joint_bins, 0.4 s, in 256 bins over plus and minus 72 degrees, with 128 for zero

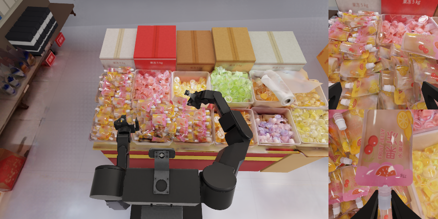R joints -57 29 54 -55 -45 56 43, 569 -150 303, 22 55 -80, 96 -28 7, 16. L joints -3 -4 2 113 5 1 -42, 437 235 321, 93 2 -37, 3 -100 1, 99. Camera -115 -26 1404, 50 3 -87, 2 -100 -2

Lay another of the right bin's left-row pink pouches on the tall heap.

130 115 127 129 137 118 116 0 128 128 128 128 128 128 128 253
